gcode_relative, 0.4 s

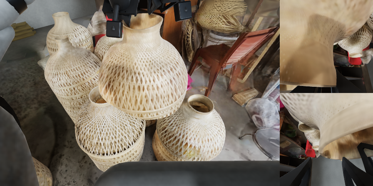R 577 5 995, 50 28 -82, -48 88 1, 46. L 581 103 951, 56 -12 -82, 21 98 0, 11. Base. Camera 63 61 1127, 70 0 -71, -1 -100 0

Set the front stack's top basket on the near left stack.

T1 G91 G1 X-17.0 Y-23.6 Z11.6 A-1.0 B0.2 C-0.3 S46.0
T2 G91 G1 X-15.0 Y50.4 Z2.7 A0.6 B-0.2 C5.6 S0.0
